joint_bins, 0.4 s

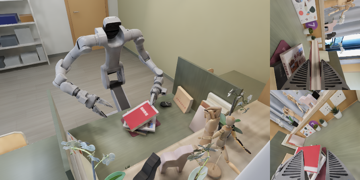R joints -113 -32 40 -128 91 -57 9, 261 -232 192, 68 61 -40, 14 -65 -75, 73. L joints 103 25 -10 -108 -96 43 -17, 294 106 134, 70 -70 -12, -1 -17 99, 34. Base. Camera 1090 -470 948, -73 39 -56, 47 88 0

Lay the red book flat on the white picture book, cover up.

128 128 128 128 128 128 128 159 119 127 139 152 144 119 102 0 128 128 128
